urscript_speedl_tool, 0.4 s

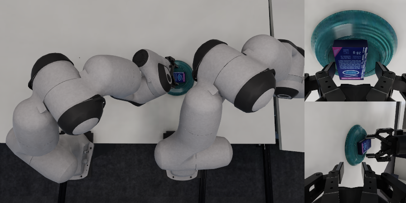R 315 1093 209, -82 54 18, -53 -84 11, 32. L 108 1159 253, 47 88 0, 0 0 100, 71. Camera 1206, 0 99 11, 100 0 0

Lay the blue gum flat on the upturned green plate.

speedl(in_tool([0.000, 0.000, 0.000, -0.01, 0.00, 0.00]), a=5) # right
rq_move(158) # right
speedl(in_tool([-0.081, 0.002, -0.149, 0.00, 0.00, 0.00]), a=5) # left
rq_move(42) # left
